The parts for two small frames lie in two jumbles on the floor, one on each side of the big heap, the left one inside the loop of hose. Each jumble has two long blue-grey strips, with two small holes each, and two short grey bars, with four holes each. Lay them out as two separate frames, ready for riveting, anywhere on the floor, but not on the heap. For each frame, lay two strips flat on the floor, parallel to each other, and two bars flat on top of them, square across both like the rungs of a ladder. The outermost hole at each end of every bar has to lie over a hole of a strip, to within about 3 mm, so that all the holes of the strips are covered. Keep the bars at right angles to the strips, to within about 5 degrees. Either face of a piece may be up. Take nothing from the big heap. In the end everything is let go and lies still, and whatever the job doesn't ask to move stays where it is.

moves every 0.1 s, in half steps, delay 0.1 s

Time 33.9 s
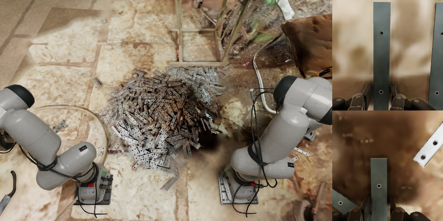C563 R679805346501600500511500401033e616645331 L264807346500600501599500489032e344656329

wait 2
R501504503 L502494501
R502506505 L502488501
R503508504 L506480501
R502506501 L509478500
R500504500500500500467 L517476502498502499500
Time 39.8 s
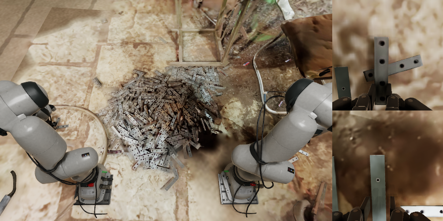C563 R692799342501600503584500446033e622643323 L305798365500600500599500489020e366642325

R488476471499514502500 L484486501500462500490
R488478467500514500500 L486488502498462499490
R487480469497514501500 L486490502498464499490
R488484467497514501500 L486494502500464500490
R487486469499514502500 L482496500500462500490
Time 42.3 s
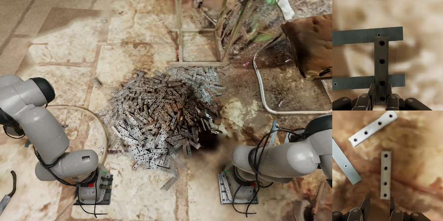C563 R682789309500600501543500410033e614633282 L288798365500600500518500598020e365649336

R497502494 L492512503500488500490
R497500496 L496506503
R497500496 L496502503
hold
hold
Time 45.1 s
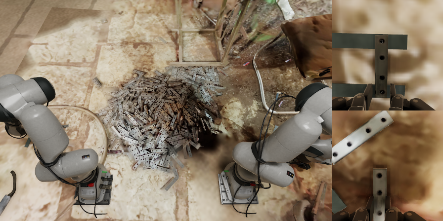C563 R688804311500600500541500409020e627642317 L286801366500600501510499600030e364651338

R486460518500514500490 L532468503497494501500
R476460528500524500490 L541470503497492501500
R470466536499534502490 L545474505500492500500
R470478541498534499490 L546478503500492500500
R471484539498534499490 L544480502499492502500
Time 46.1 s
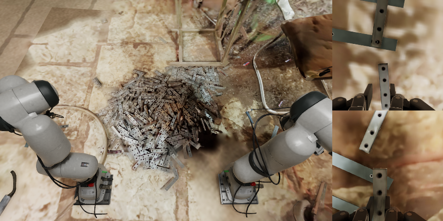C563 R675793329499600500483500401020e614634304 L308790370500600501494499600030e376641326

R477504540499534497490e489500517 L546494503500492500500
R487502520499520497490 L524496501
R491504518500516500490 L517496502499496502500
R491508522499520497490 L516498499
R488510523499518497490 L521498502500498500500
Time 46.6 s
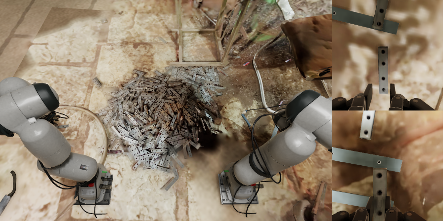C563 R670794336499600500463500407020e612634306 L315789371500600500489500599030e378639322

R494506517499512497490 L513498500
R497508510500510500490 L507500499
R501510507500508500490 L509500500500498500500
R498512508498506499490 L511500501
R497512510498506499490 L509500500
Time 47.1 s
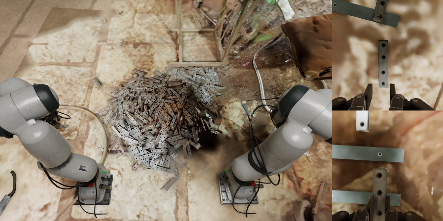C563 R668797340499600500454500411020e610636313 L318789372500600500487500599030e378638321

R498510508501506498490 L507500499
R501512507501506498490 L507500499499498502500
R502508505 L507500499
R504504500 L504500497
hold
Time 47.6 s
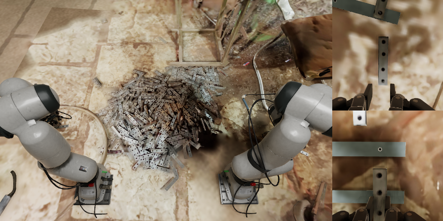C563 R667799341500600500450500414020e609638319 L319790372500600500486500599030e379638321

hold
hold
hold
hold
hold
hold
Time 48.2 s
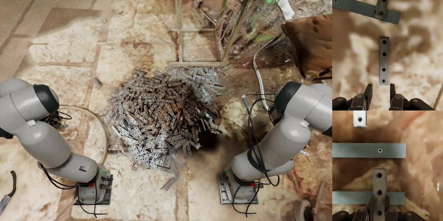C563 R667799341500600500450500414020e610638319 L319790372500600500486500599030e379638321

hold
R516506490 L488526498
R534514482 L472552497
R537516481 L471558496
R523516490 L486548506
R514518494 L497542510504502497500
R512520490 L496540500
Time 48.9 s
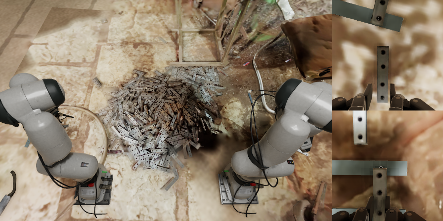C563 R674802338500600500450500414020e613641324 L315800371500600500487500599030e377644333

R509516496 L496534500
R500510504 L501516507
R499508502 L501512503
R503506499498500499514 L498510499
R503504499498500499510 L499508502
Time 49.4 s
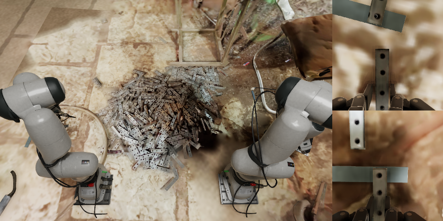C563 R675805337500600500450500414020e615643327 L315806371500600500487500599030e375648337

R500502500498500499510 L499506502500500500470
L501504503500500500470
R498494499 L501504503500500500472
R499486497 L502504501500500500480
R501474498 L500494500500500500480
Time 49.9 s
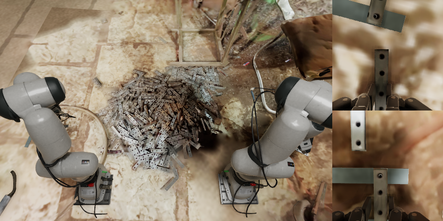C563 R676804337501600500450500414030e615642327 L315806371500600500487500599020e374648337

R504468497 L498484499500500500480
R519462494 L488466489501502498490
R527460491 L481456479501504498490
R534466491 L465460464499508497490
R533476492499498502500 L459472457498510499490
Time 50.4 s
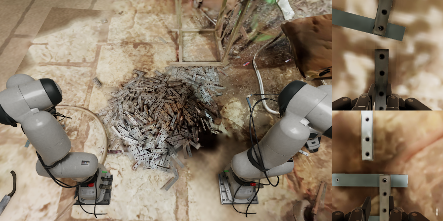C563 R682794336501600500450501414030e612638318 L310798367500600501490499600020e374644331

R534480491 L452478453498510499490
R520488492 L473486475501506498490
R522492493 L474494476501508498490
R528492494 L462500465500512500490
R541488490 L445500449500512500490
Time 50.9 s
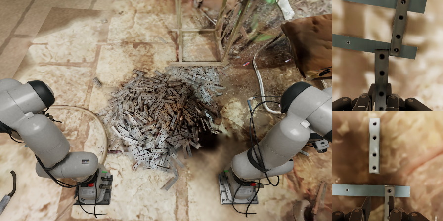C563 R689790334501600500450500413030e613638317 L300795357500600500499500600020e370642326

R527492491499498502500 L464498470501506498490
R520498497 L473506479499506497490
R520500497 L471512478498510499490
R523500494 L461514466500508500490
R519498494 L470508475503506499490
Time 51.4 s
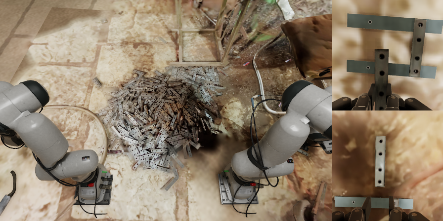C563 R696789332501600500451500413030e615639319 L291795349500600500506500600020e366643326

R513500496 L481508485
R507502499 L489508494
R505502498 L493512496500502500490
R507502499 L492512498
R509502496 L488516492500502500490
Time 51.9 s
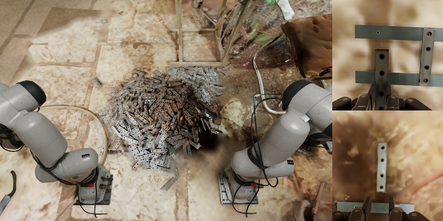C563 R699788332501600500451500413030e616640320 L287797345500600501508500600020e362645327

R508504497 L489514494
R507504499499498502500 L493512496501502498490
R507504499 L491512495
R508502497 L491512495
R504502497 L496508500
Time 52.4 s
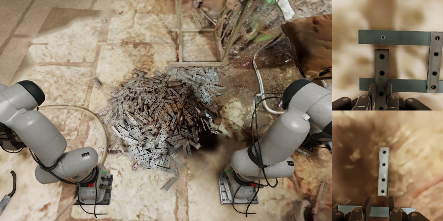C563 R701789331500600500452500412030e617641322 L284800343500600500510500600020e360646329

L501504503
L501502503
hold
hold
hold
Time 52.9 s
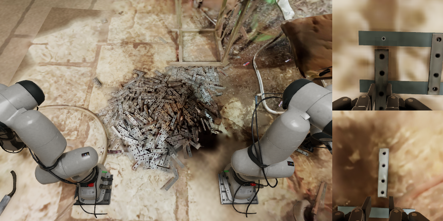C563 R701789331500600499452500412030e618641322 L284800343500600500510500600020e359647329

hold
hold
hold
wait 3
R516524490500502500500 L486508502
R532546481500506500500 L471514503
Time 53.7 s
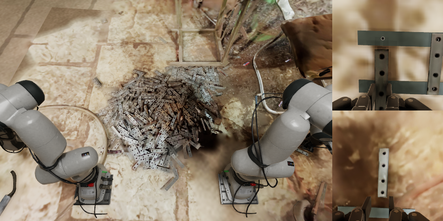C563 R701789331500600500451500413030e619642323 L284800343500600501510499600020e359647329

R536548478 L470516502
R522546493 L480514503
R512546504 L487512504
R508544493 L490514502
R506532497 L493512501
